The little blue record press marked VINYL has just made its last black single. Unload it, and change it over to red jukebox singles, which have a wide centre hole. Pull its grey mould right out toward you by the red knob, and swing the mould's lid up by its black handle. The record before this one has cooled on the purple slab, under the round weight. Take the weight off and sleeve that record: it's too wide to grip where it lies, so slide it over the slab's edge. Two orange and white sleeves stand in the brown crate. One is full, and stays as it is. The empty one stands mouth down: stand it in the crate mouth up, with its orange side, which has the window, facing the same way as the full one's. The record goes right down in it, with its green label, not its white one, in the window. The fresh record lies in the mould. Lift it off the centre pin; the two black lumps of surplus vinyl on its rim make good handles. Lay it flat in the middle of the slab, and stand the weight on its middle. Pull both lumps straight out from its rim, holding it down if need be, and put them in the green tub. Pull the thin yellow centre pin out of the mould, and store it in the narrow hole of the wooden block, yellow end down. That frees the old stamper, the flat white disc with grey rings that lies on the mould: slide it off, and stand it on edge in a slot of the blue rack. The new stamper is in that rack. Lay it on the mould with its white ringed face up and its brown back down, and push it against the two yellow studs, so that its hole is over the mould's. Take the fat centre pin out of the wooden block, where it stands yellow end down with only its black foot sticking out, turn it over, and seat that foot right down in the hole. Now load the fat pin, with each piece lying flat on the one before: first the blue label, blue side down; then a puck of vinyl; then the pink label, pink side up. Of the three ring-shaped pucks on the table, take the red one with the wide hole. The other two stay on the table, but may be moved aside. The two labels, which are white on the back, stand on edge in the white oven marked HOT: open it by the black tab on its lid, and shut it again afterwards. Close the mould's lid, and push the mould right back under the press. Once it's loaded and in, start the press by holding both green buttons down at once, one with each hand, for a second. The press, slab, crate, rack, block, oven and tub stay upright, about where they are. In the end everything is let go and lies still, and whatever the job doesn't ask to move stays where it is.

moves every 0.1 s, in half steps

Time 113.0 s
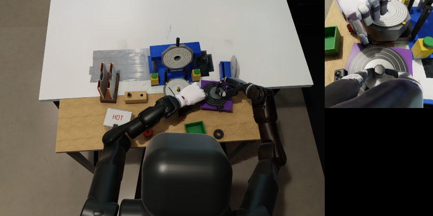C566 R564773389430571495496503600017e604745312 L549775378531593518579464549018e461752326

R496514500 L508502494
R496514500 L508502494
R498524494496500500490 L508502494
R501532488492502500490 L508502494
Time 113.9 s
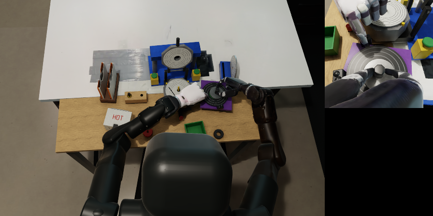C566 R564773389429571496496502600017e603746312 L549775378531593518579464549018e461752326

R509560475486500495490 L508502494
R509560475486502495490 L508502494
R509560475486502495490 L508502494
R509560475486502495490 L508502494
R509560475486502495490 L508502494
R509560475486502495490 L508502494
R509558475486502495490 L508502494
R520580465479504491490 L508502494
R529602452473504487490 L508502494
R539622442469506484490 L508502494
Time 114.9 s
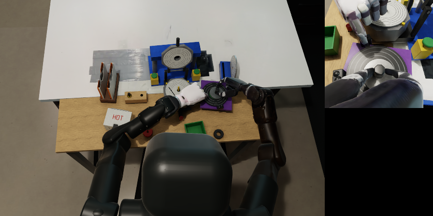C566 R564773389429571496496502600017e603746311 L549775378531593518579465549018e461752326

R548640431465506480490 L508502494
R548636433465506480490 L500504496
R544634434465506482490 L492508498498502502490
R544634434465506482490 L486512501498498504490
R542634434465506482490 L480514503
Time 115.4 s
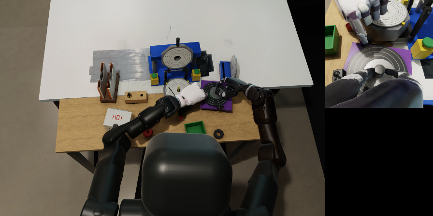C566 R564774389429571497496501600017e604746311 L549775378531593518579465549018e461752326

R542634434465506482490 L474516503498498506490
R544634434463506482490 L468518506498496506490
R545634436463506482490 L468516500498496506490
R545634436463506482490 L468512496498498504490
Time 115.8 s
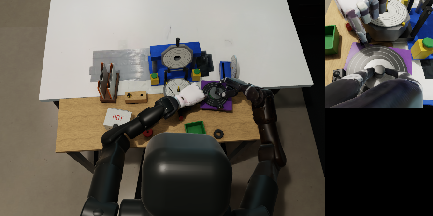C566 R564774389430571497496501600017e604746311 L548775378530594518580465549018e460753326

R545632436463506482490 L472508492
R545632436463506482490 L473506489498500500490
R545632436463506482490 L482504495
R545632436463506482490 L494502496
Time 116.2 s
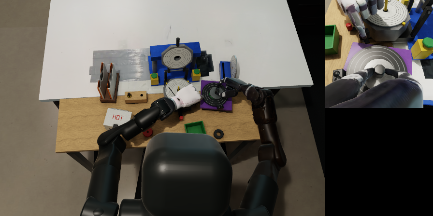C566 R564774389430571496496501600017e604746311 L544776377529594518580465550018e456754325

R545632436463506482490
R547632435463506482490
R547632435463506482490
R545632436463506482490
R545632436463506482490
R545632436463506482490
R545632436463506482490 L504494500
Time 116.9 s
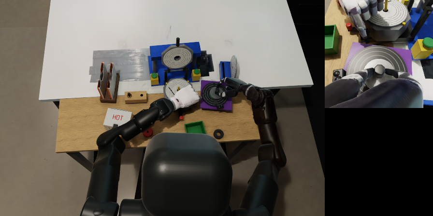C566 R564774389430571496496501600017e604746311 L542777376528594517579467551018e456754324

R545632436463506482490 L506488500
R547632435463506482490 L506488500
R545632436463506482490 L504492500
R545632436463506482490 L504496502
R545632436463506482490 L502496500
R545632436463506482490 L502496500
R547632435463506482490
R545632436463506482490 L500480500
R545632436463506482490 L500462498
R545632436463506482490 L498448464491502511490
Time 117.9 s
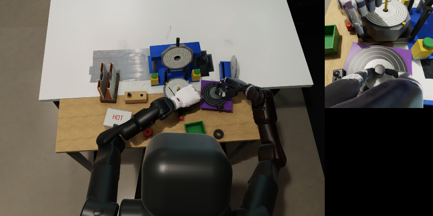C566 R564774389430571496496501600017e604746311 L543774374527595514581470551018e456753326

R545632436463506482490 L492446432483504521490
R547632435463506482490 L497454412481508521490
R547632435463506482490 L497470408479508521490
R545632436463506482490 L495500406477508523490
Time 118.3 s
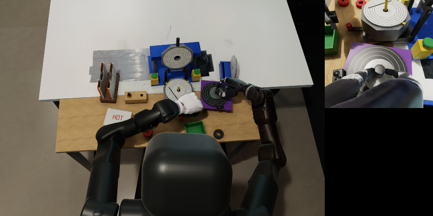C566 R564774389430571496496501600017e604746311 L541767357511599498586492551018e456749329

R545632436463506482490 L497520406477508523490
R545632436463506482490 L501530442487506513490
R545632436463506482490 L505530480
R545632436463506482490 L500532498e490504497
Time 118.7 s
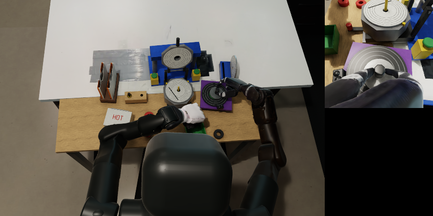C566 R564774389430571496496501600017e604746311 L542771348504599491588501547018e458749328

R545632436463508482490 L496538498e488506497
R547632435463508482490 L494538500
R547632435463506482490 L494538500
R545632436463506482490 L496540500
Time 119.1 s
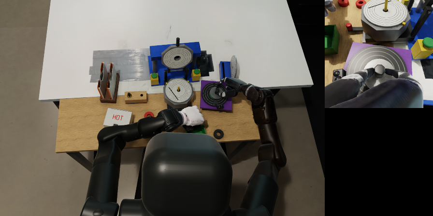C566 R564774389430571496496501600017e604746311 L541777348504599490588501547018e457751327

R545632436463506482490 L496540500
R545632436463506482490 L496526498
R545632436463506482490 L498514498
R547632435463506482490 L498506500
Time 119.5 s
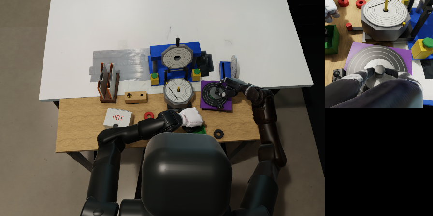C566 R564774389430571496496501600017e604746311 L541781348503599490588502548018e456752326

R547632435463506482490 L498506500
R545632436463506482490 L500506500
R545632436463506482490 L500504500
R545632436463506482490
R545632436463506482490
R547632435463506482490
R547632435463506482490 L500502498500500500517
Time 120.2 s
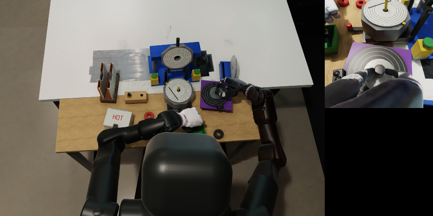C566 R564774389430571496496501600017e604746311 L541781348503599490588502548018e456753326

R545632436463506482490 L500500498500500500517
R545632436463506482490 L500500498500500500511
R545632436463506482490 L500500500500500500505
R545632436463506482490
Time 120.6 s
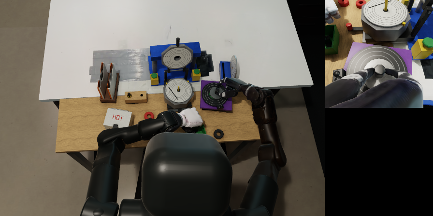C566 R564774389430571496496501600017e604746311 L541781348503599490588502548024e456753326

R545632436463506482490
R545632436463506482490
R547632435463508482490 L500474500
R547632435463508482490 L500450500
R545632436463506482490 L502432504
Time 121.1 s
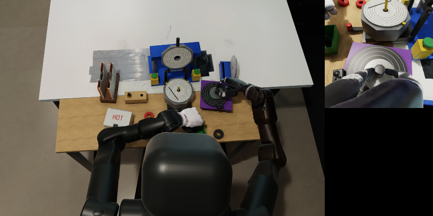C566 R564774389430571496496501600017e604746311 L540779347502599489588504548024e456752327

R545632436463506482490 L504426508
R545632436463506482490 L523444517524506505500
R547632435463506482490 L542460528545514510500
R547632435463506482490 L553474523551518513500
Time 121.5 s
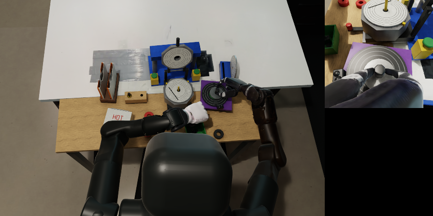C566 R564774389430571496496501600017e604746311 L545769351497600509590498544024e461744331

R545632436463506482490 L555480521553520513500
R545632436463506482490 L553490521553520515500
R545632436463506482490 L551496523553520515500
R547632435463508482490 L551502523551518515500
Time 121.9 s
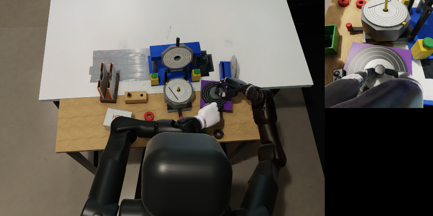C566 R564774389430571496496501600017e604746311 L555768356492588546595493530024e470739333

R547632435463506482490 L551508523551518515500
R547632435463506482490 L551514523551518515500
R545632436463506482490 L551520523551518517500
R545632436463506482490 L549526523551518517500
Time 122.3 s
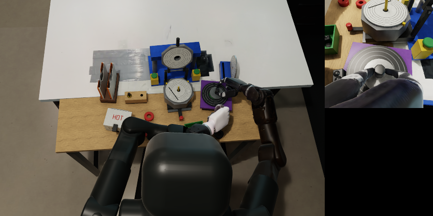C566 R564774389430571496496501600017e604746311 L563771361491568573598494518024e478738332

R545632436463506482490 L549530523551518515500e547520475
R545632436463506482490 L531522514528510508500e529518482
R545632436463506482490 L508518502504500504500
R545632436463508482490 L500506500
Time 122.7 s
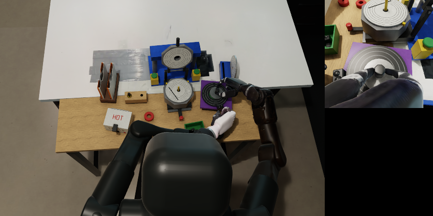C566 R564774389430571496496501600017e604746311 L570774364494549587600497508024e484741329

R547632435463508482490
R547632435463506482490
R547632435465506482490
R545632436463506482490
R545632436463506482490
R545632436463506482490 L498500500500500500522
R545632436463506482490 L498500500500500500522
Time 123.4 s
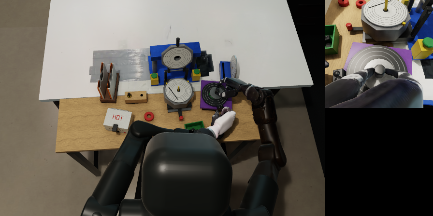C566 R564774389430571496496501600017e604746311 L570775364494549587600497509035e484741329

R545632436463506482490 L500500500500500500511
R547632435465506482490
R547632435463506482490
R545632436463506482490
R545632436463506482490 L497506512500502500500
R545632436463506482490 L495514524
